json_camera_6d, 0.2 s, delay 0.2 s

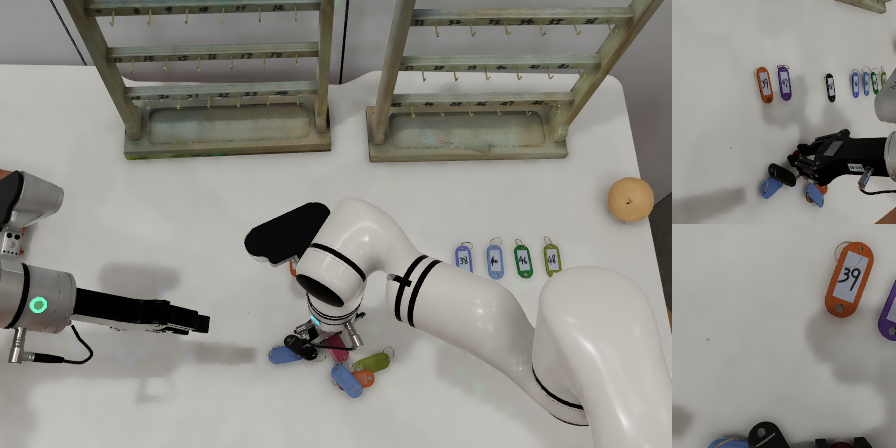R -10 144 860, -4 35 93, 89 -42 20, 21. L -156 106 678, 68 26 69, 73 -16 -66, 31. Camera 866, 4 -36 -93
{"right": {"position": [-0.010, 0.144, 0.860], "rotation": [-0.460, -0.837, 0.297, 0.887, -0.417, 0.199], "gripper": 0.021}, "left": {"position": [-0.156, 0.106, 0.678], "rotation": [0.056, -0.953, 0.299, 0.733, -0.164, -0.660], "gripper": 0.031}}

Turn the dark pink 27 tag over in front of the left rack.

{"right": {"position": [-0.015, 0.131, 0.853], "rotation": [-0.460, -0.837, 0.296, 0.887, -0.417, 0.200], "gripper": 0.016}, "left": {"position": [-0.156, 0.106, 0.678], "rotation": [0.056, -0.953, 0.299, 0.733, -0.164, -0.660], "gripper": 0.030}}
